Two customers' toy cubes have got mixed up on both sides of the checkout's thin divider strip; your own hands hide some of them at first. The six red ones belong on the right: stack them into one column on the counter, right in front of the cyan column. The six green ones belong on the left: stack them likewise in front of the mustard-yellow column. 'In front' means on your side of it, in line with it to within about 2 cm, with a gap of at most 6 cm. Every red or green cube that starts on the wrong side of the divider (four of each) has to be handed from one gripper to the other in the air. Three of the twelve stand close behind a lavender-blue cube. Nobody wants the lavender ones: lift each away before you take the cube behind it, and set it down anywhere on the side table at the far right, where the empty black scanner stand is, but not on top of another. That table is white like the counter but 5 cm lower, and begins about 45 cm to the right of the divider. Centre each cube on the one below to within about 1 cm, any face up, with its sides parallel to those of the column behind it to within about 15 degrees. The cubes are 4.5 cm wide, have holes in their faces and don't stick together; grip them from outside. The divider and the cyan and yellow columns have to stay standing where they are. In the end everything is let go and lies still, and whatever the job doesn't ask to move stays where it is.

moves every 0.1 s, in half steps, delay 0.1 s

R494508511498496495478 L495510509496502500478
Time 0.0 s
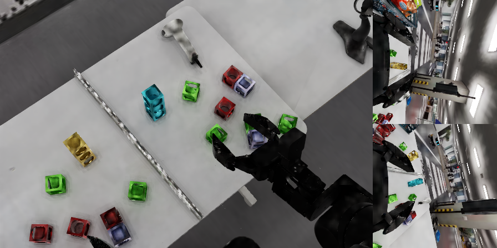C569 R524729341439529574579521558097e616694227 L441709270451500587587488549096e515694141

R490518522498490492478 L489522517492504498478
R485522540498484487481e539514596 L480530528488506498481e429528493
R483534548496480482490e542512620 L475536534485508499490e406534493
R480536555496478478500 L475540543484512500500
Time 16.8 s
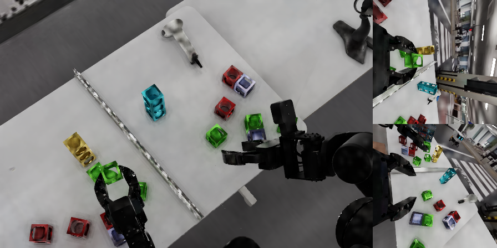C569 R533764334441575531579544543074e622698254 L452763319460539583590500544044e463713184

R551516541510526473500 L449510518490470493490
R550516543511524472500 L457512516489476494490
R545518538511524472500 L461510513491480495490
R524508522508514486500 L474504506496486498490
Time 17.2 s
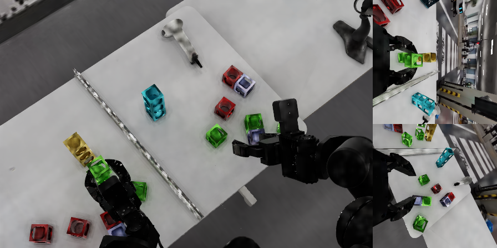C569 R544768343465582546593523529074e618701252 L443766323448548571580500560044e467714193

R518508517506512489500e501500507 L485506503498492499490
R531512523507514483500e501500514 L491512500498494499490e484494514
R528518520505514482500 L488510501498494499490e480492516
R519512515503510490500 L492504502
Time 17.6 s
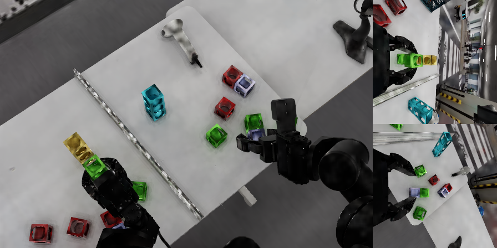C569 R550770347480582553597511520074e616703252 L441768323444550567576499565044e467714197

R511512508501508494500 L497504501
R514516508502508492500e502500510
R506516506502506492500e504498514 L500502500
R507516504502504492500 L499502502e482494508
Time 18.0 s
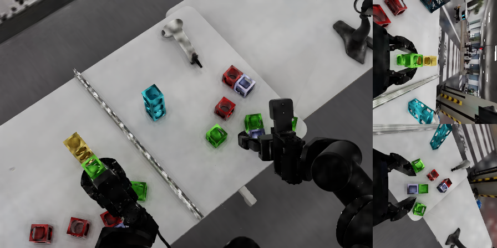C569 R552772349487582555599506514074e614704253 L440768323444550566576500565044e466713198

R507516504501504494500 Le479492509
R509514505501506494500 L496500500
R509514505503506495500 L498502499
R505510503e507496508 L496504498
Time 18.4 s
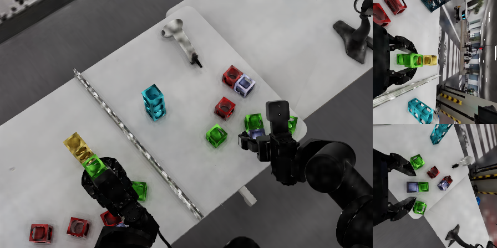C569 R553775350493582557599501512074e614704254 L440769324444550566576499565044e464713199

R503506499e510494510 L496502498
R505502498 Le491496504
R504502497 Le491496504
R504502500 L496498500
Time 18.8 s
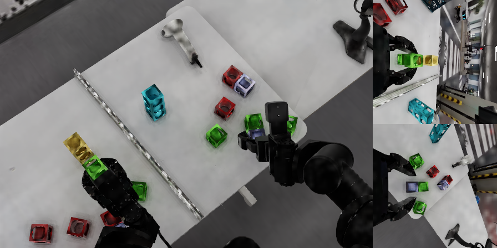C569 R553775350493582557599501511074e614704255 L440769323444550566576499565044e463712199

R504502500
hold
hold
hold
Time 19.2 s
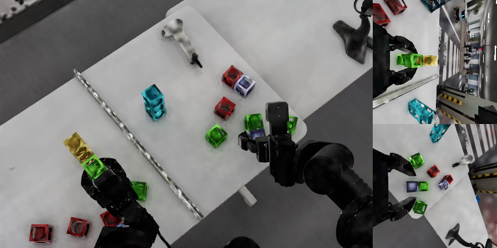C569 R554776350494582557599500511074e614704255 L440769323444550566576500565044e463712199

hold
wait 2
R499512502498498499500 L499516502
R500526504498496499500 L496530503
R496542503 L499532502
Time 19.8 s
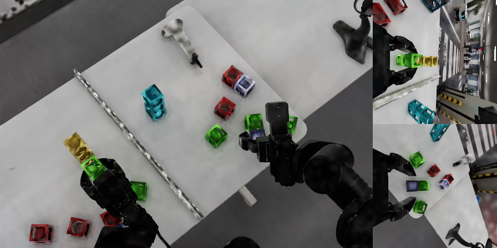C569 R554777350494582557599500511074e614704256 L439771323443550566576500565044e463712200

R497554501500496500500 L500524500498500499490
R495548497499498502483 L502514501
R497534496499500502483 L503508504
R494518499499500502460 L503504504500500500525e487494511
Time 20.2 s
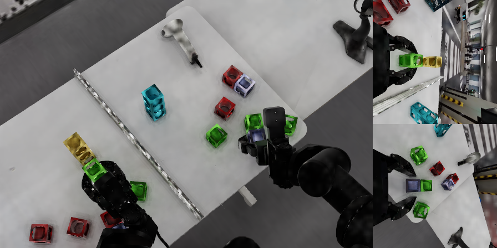C569 R555786351493582557599500513068e614704257 L439775323443551565576500565044e464712201

R495512497499500502460 L503502504500500500525e484492509
R493504501500498500460 L501498503501502503522
R495502497500498500460e505498507 L502500501500500500510
R496488495499500502460 L509492491
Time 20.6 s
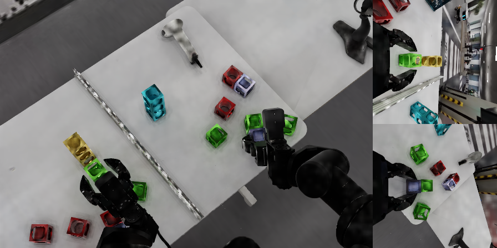C569 R554788351493582557599500513044e613705257 L439776324443550565576500565065e462712202

R499474493500500500460 L516482483
R499450497500502500490 L524470472498504499500
R500438500 L529464463498506499500
R508440527504506502490 L503470456493514496500
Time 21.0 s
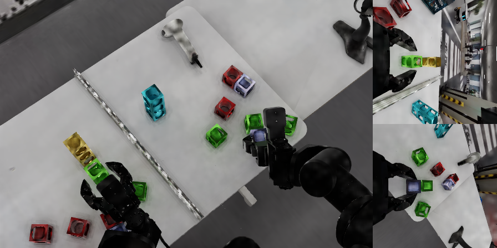C569 R555781349494583556599500512044e615704257 L442770318444551565576501565067e457710195

R518450546502510501490 L481484451488524493500
R523458562502510501490 L452488449487526495507
R524462570504510502490 L449484459489526494507
R529472568503510499490 L447490460488526496505
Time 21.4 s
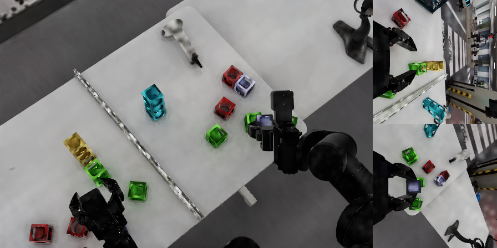C569 R558773358496582556600500506044e614704261 L437770309457560568586503552069e446705185

R528476567500510500490 L444492461488526496500
R527482569500510500490 L444496461487524495500
R528486570502512501490 L442496460486524497500
R528494567502510501490 L441496462488526498500
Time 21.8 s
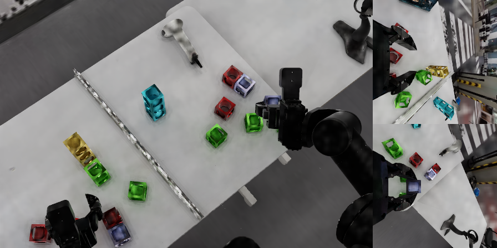C569 R564770371501582557600500499044e612704269 L426770300473568568594504534073e433695177

R528500567500510500490 L439498461488526496500
R527508569500510500490 L444502461486522497500
R523514567502510501490 L448506461486520497500
R523524562502510501490 L456504467488520496500
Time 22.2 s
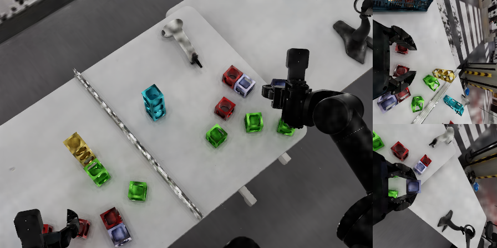C569 R570771384505582557600499491044e609704278 L416770292487575565599503516073e425685173

R521530559499510502490 L453506466489518499500
R522534557499510502490 L461506472492516498500e492486498
R519534558500510500490 L466508475490514497500e495492502
R519540553500510500490 L474510481492510498500
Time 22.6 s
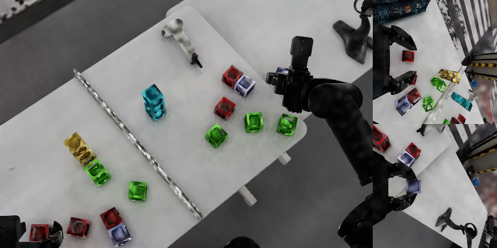C569 R576777396509582556599500484044e604703287 L408772285498580560600501502073e422680173

R516540554499510502490 L479512489494508499500
R510524532 L492510494496506498500
R507518529500504500490 L498510499
R508522532502504501490 L502510501
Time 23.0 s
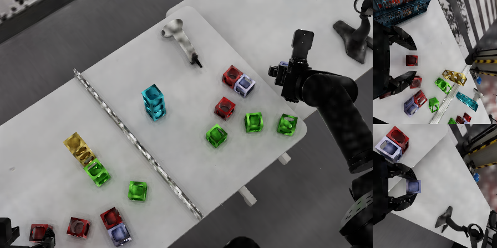C569 R579784404513582555598500478044e599702294 L404774283501582557600500498073e422680174

R509524530500506500490 L504512500
R505514521 L504510500
R500512516501502503490 L505508498
R501516514 L505506498
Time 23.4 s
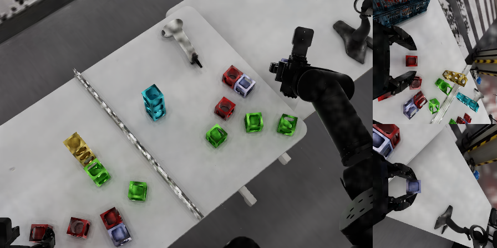C569 R581788409515582555597500475044e595701299 L404775283501582558600501498073e422680174

R502518510500502500490 L505506498
R500512509 L505506498
R495510509 L504506500
R495514509499502502490 L503504499
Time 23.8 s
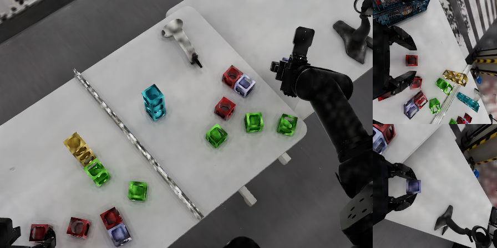C569 R583791411515582555597499474044e592700302 L404776283501582557600500497073e422681174

R495514509
R493510505 L500502500
R494504503
R493502501
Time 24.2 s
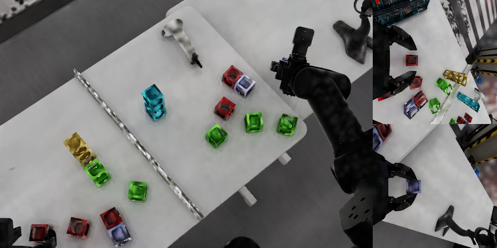C569 R583793412516582555596499473044e590699304 L404776283501582557600500497073e422681175

R492500502
R493500501
R493500501
R493500501
R495498502
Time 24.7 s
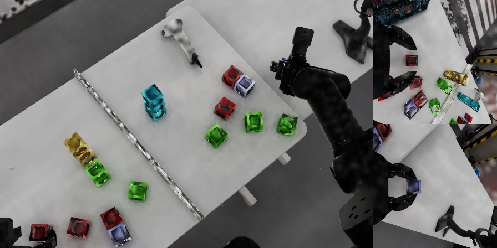C569 R583793412516582555596500473044e590699304 L404776283502582557600500497073e422681175

R496498503
hold
hold
hold
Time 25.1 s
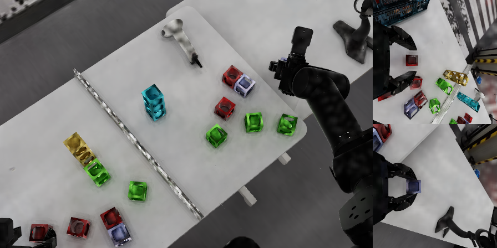C569 R582793412515582555596500473044e589699304 L404776283502582557600500497073e422681175

hold
R501516503
R503532506
R502534501
R501528498
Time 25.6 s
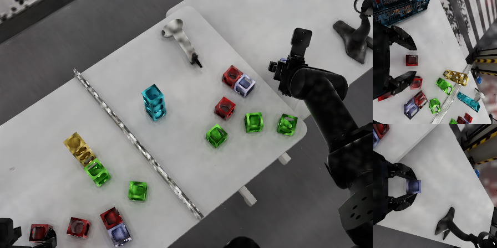C569 R583796414515582555596500473044e587698306 L404776283502582557600500497073e422681175

R501518498
R501512498
R501506498498502499525
R500504500498502499525
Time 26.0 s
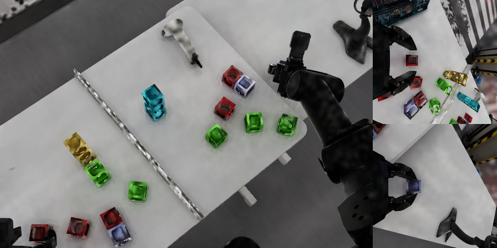C569 R583800413515582555596500473045e583696309 L404776283502582557600500497073e422681175

R500502500500500500522
R501502498500500500511
R498490490
R496476486
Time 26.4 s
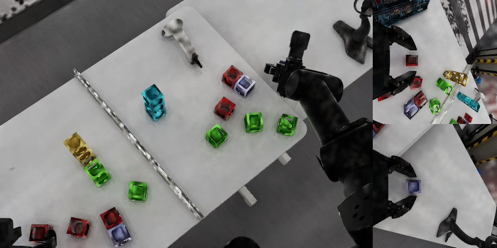C569 R582799413516582554596500473067e584697308 L404776283502582557600500497073e422681175

R497458480500496500500
R499446477502494501500
R496442478502478501500
R493446476500466500500
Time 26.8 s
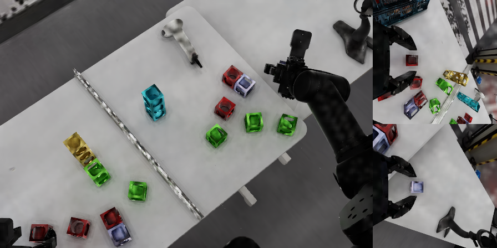C569 R580792409513583555597500477068e593700301 L404776283502582557600500497073e422681175

R486450479503462499507
R472456476503460499507
R462466473501460498506
R458470477501460498500
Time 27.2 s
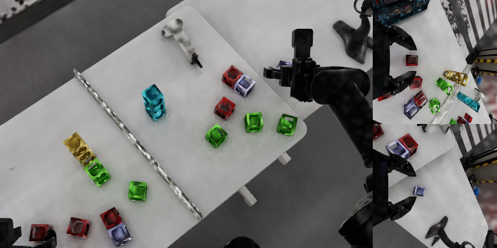C569 R576782404497582557600501504073e606697296 L404776283502582557600500497073e422681175

R451478476500460500500
R452480479499460497500
R450482480499460497500
R449482482501460498500
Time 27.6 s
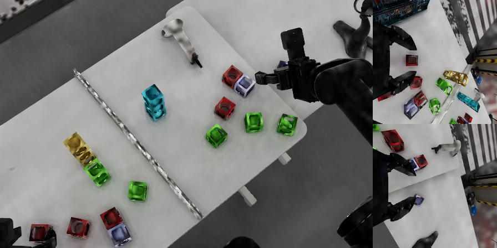C569 R564776400479582553594501535074e613691298 L404776283502582557600500497073e422681175

R450486480501460498500
R450488480501460498500
R468492487500476500500
R472492492500480500500
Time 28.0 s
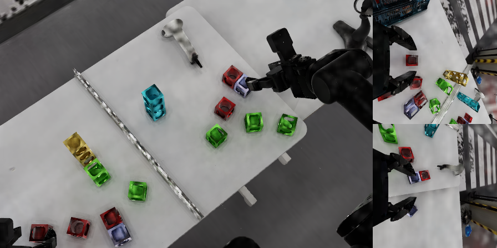C569 R556774397468582547583500556074e615687301 L404776283502582557600500497073e422681175

R471492491500478500500
R472490494501480498500
R479494493501484498500
R482502495500486500500
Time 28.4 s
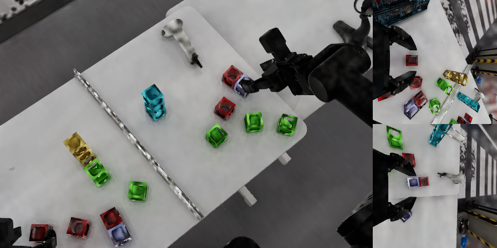C569 R550773395462582542575500566074e615684304 L404776283502582557600500497073e422681175

R489508499500490500500
R494512499500492500500
R495512497500490500500
R495512497500490500500
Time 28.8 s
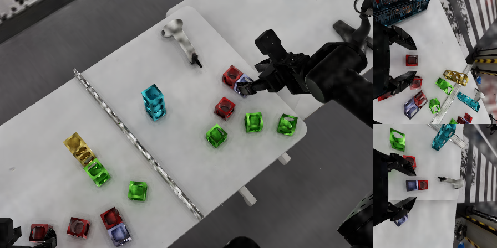C569 R547774394458582539569501572074e614684305 L404776283502582557600500497073e422681175

R496512500501492498500
R500506500
hold
hold
